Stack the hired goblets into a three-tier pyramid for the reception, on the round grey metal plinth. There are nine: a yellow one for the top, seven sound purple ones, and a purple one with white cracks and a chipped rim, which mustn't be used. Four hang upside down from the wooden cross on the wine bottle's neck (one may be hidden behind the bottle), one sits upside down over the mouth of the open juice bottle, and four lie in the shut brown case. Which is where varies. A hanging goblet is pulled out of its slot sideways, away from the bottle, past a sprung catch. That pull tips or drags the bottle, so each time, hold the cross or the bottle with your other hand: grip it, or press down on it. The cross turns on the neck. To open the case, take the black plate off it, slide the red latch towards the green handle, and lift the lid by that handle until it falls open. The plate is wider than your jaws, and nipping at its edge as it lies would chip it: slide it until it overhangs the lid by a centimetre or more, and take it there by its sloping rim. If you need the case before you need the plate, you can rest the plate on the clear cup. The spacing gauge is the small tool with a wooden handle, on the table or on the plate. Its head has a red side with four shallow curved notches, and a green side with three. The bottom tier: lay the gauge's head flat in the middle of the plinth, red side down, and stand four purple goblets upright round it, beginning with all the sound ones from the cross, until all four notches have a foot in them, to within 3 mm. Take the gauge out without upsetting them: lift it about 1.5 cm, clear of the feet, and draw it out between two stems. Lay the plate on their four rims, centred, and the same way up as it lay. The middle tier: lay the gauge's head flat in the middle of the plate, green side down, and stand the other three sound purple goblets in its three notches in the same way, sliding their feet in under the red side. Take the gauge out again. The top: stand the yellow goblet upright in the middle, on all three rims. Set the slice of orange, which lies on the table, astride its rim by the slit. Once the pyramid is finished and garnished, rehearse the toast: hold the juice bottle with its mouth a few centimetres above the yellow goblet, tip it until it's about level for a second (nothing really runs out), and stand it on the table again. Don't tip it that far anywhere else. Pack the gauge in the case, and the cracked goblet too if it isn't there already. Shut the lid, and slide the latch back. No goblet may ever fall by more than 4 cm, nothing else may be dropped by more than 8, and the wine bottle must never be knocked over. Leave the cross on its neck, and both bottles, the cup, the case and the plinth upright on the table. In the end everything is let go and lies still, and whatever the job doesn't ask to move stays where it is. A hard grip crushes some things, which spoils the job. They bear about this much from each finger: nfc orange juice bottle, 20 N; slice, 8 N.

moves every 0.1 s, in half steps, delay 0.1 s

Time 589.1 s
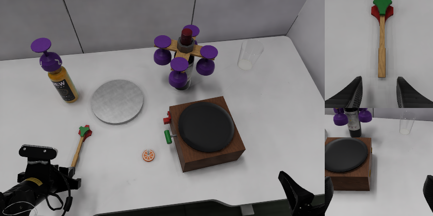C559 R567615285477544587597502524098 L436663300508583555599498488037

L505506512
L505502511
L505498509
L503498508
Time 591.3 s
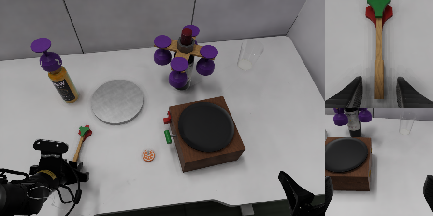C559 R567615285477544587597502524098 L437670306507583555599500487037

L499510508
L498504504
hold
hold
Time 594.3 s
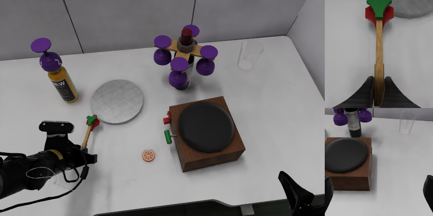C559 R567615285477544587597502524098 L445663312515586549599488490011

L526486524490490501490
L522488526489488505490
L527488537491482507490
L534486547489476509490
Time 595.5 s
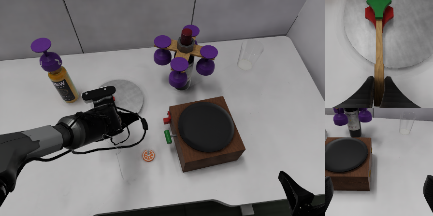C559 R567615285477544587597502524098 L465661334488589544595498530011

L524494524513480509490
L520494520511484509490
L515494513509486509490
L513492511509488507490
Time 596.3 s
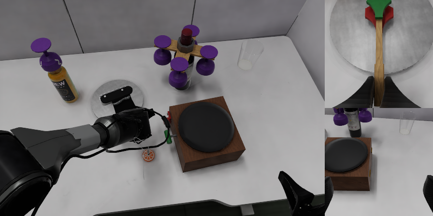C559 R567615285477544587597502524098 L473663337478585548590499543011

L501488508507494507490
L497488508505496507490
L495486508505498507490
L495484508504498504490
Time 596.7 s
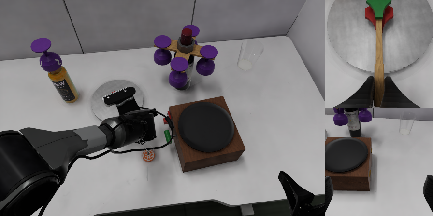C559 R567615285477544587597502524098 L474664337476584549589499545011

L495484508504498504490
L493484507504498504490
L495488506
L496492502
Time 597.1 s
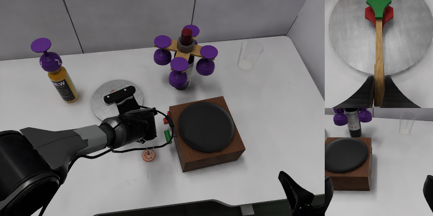C559 R567615285477544587597502524098 L474663338475583549589500546011

L500494502
L500496500
hold
hold
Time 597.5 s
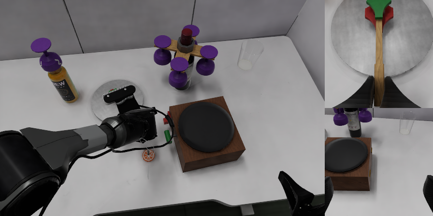C559 R567615285477544587597502524098 L474663338474583550589501546011

hold
L502510500
L504524500
L506534501500502498490
L508546499
L506538497
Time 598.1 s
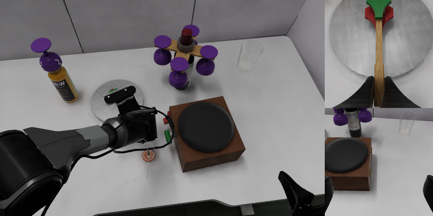C559 R567615285477544587597502524098 L474664339474582551589500546011

L503530494
R489498527498498504464 L499520492
R477498556495494508464 L499518492
R479496552495494508478 L499516492
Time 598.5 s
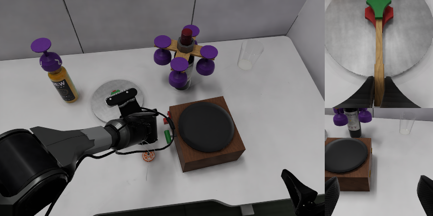C559 R567615285477544587597502524084 L475666339475582551589499546011

R472492560497494510500 L499516492
R468490567497492512500 L499514494
R463488581497492514500 L500510496
R472490564499494510500 L500504498
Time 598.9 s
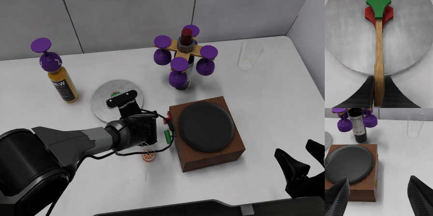C559 R562614296472546584596508528062 L475668338475583551589500545011

R470488564501496510500 L500502500500500500520
R466486569503496512500 L500500500500500500520
R459482581503496516500 L500500500500500500515
R468482563505498514500
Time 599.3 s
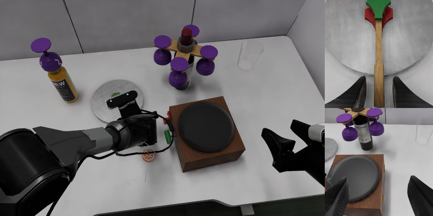C559 R557613306467545583594513531062 L475668338475583551589500545029

R466480565505498514500
R463480571507500513500
R459482581507500513500
R456484584507502513500
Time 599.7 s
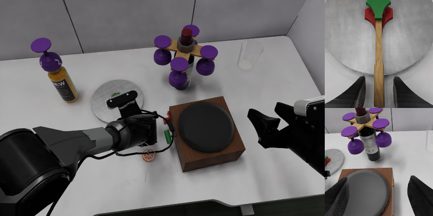C559 R552612317463541583593520532062 L475668338475583551589500545029

R454486584507504511500
R464488569507506509500
R462494569507508507500 L503486490
R455500572508510505500 L508472481
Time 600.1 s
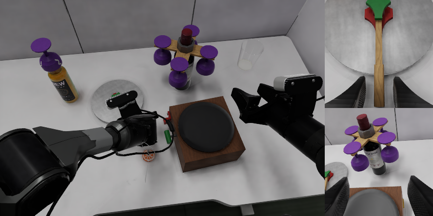C559 R545611328462537585592524531062 L475668338475583551589500545029

R460502565506510503500 L506468478
R458508562506512501500 L498464482
R452514564508514497500 L489466485500496502500
R445518569509516495500 L483468484
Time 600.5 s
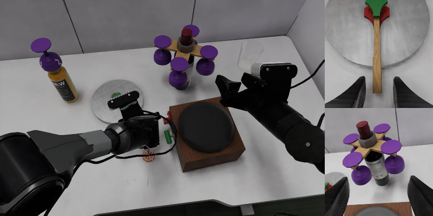C559 R538613338465535587593525527062 L476664336476583551590499545029

R463510549506514497500 L485476489
R460516543509516493500 L475476490500494502500
R448524541509518489500 L465472491500492502500
R436532546511522485500 L455468490500488502500
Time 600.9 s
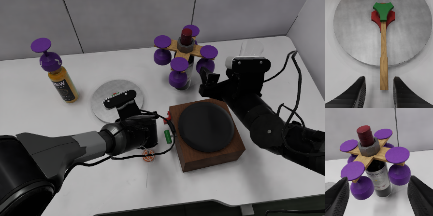C559 R530616346473533590595522521062 L475661334475583551589499546029

R457524534507518489500 L463474493498490500500
R456526522509522485500 L451470489498488500500
R446532517510526481500 L439464482498488502500
R447532511510524481500 L439464482500488502500
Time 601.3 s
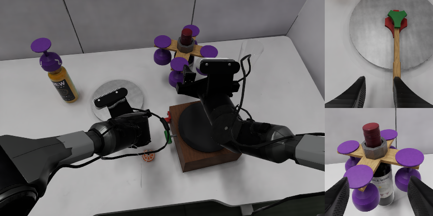C559 R521621351485530594598514512062 L469657332473583549587499550029

R452534502510526481500 L441466483500488502500
R454532494510526479500 L444468481500488502500
R470522493507520485500 L462452495498504498526
R486514495503512490500 L479436506498524496526
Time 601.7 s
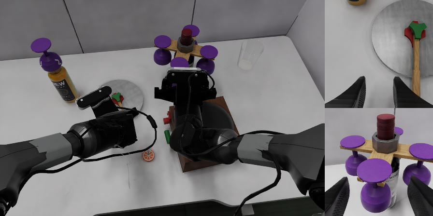C559 R512626352500526597600503499062 L461652330471583548584499554036

R498506500500506496500 L497428516497540494514
L509428517497548494500
L516436518497550494500
R498504502 L524440518499550494500
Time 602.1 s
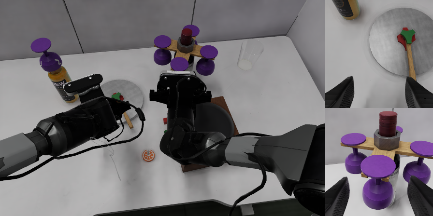C559 R511626351503525597600501496062 L460642331482585550593498537055

L530440523501550492500
L534440525503550490500
L538442528505550490500
L541442530509550489500
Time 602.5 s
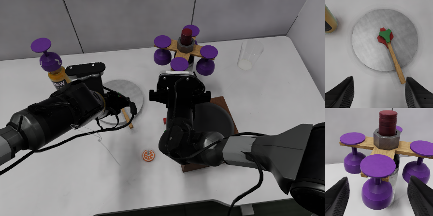C559 R511627351504525597600500496062 L463636333496587550599497514055

L545442534511550489500
L549440537515550487500
L550438543519548488500
L552438545521548486500
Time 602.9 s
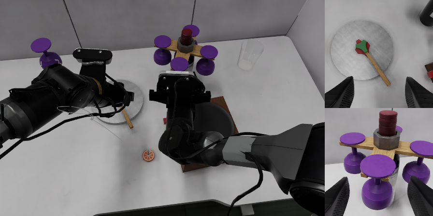C559 R511627352504525597600500496062 L470628337516585550598491482055

L552438551525544486500
L551442555527544486500
L551444559529540487500
L551442563534538485500
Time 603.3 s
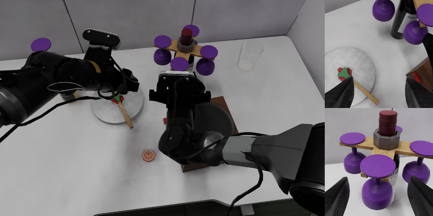C559 R511627352504525597600500496062 L479621343536578552589488457055

L552442567535536485500
L552442571539534486500
L554446573540530484500
L553450575542526484500
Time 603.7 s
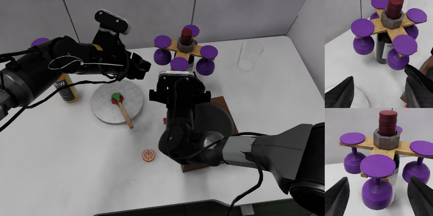C559 R511627352504525597600500496062 L488614353553566554577490436055

L559462576540524482500
L562474574538520481500
L541480554527512486500
L538492544521508488500
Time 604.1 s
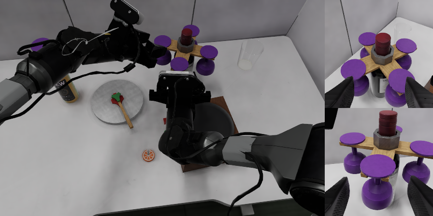C559 R511627352504525597600500496062 L498611363567550555565497424055

L537496537517506488500
L537498537515506487500
L535500531513506489500
L526494520511504491500
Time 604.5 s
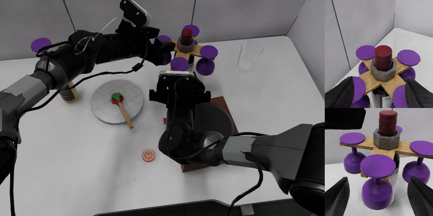C559 R511627352504525597600500496062 L504613368572542556562499421055

L521492514509504493500
L519492512507502493500
L519494512507502493500
L519496510505502494500
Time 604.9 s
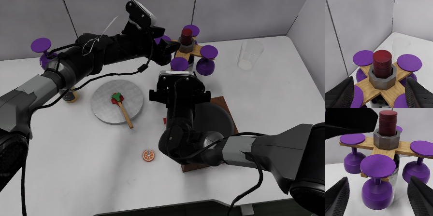C559 R511627352504525597600500496062 L507615370574538556560500420055

L517496510505502494500
L517494510505502494500
L515492509505502494500
L511490507505502494500
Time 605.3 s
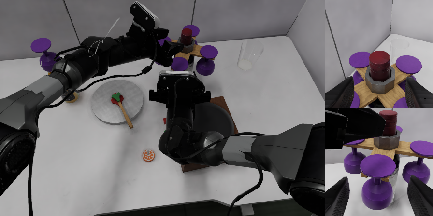C559 R511627352504525597600500496062 L509617371575537555559500420055

L508488505505500494500
L506486505
L504486502
L502488502
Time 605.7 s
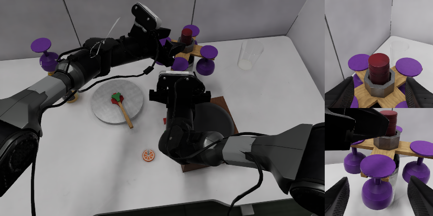C559 R511627352504525597600500496062 L510617372575535556559500419055

L502490502
L502490502
L502492502
L502494502
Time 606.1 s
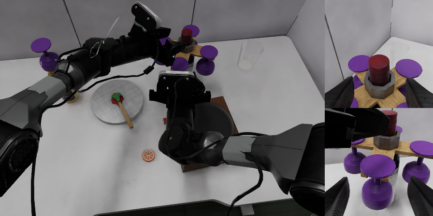C559 R511627352504525597600500496062 L510616372576534556559500420055

L502496502
L500498500
hold
hold
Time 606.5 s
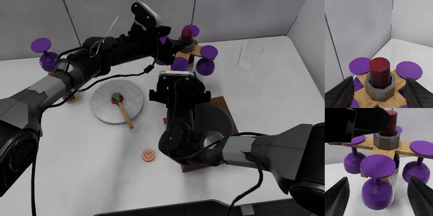C559 R511627352504525597600500496062 L510615372576533556559500420055

hold
R501502516 L511506509
R499506532502498500500 L522512518
R499506528 L521510516
R497506530 L521512516
R493506530 L516510518
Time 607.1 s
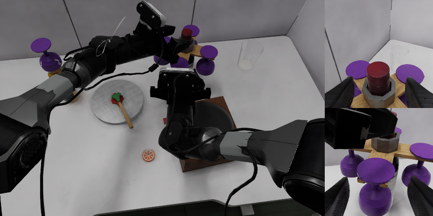C559 R512628355506524597600499495062 L514616374577533555559500419055

R493506530 L516510518
R494504524 L511508513
R492504519 L509508513
R492504517 L509506513
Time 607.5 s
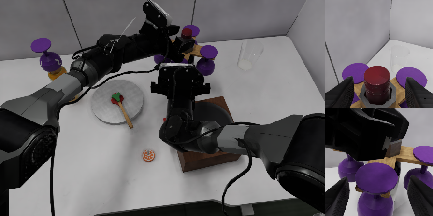C559 R512628359505524597600499495062 L517618376577533555558500419055

R492504519 L509506515
R494504520 L509506513
R494504520 L509506513
R493504513 L505506511
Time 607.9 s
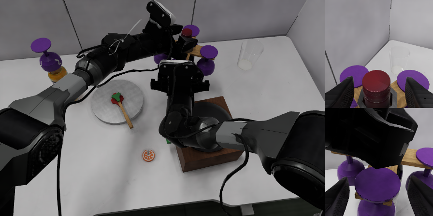C559 R512629361505524597600499495062 L519619377577533555558500419055

R493502507 L501504508
R494502503 L497502506
R494500503 L496500504
R494500503 L496500504
